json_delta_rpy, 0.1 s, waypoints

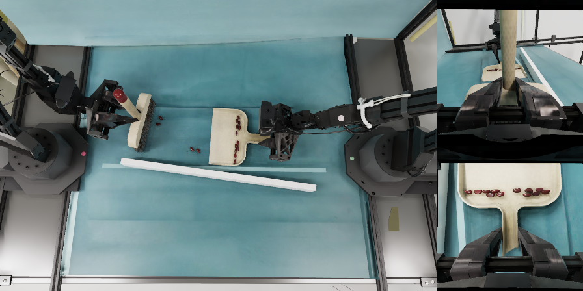R 64 -129 19, 4 52 -85, 100 -7 0, 25. L 94 215 119, -19 -98 10, -98 19 -3, 18. Camera -162 14 795, 25 -2 -97, 1 -100 3

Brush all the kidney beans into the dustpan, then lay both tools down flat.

{"right": {"position": {"x": -2.7, "y": -3.8, "z": -7.3}, "rotation": {"roll": -0.5, "pitch": 0.3, "yaw": 0.4}, "grip": 0.00}, "left": {"position": {"x": -0.5, "y": 1.1, "z": -6.2}, "rotation": {"roll": 0.7, "pitch": 1.6, "yaw": 0.1}, "grip": 0.00}}
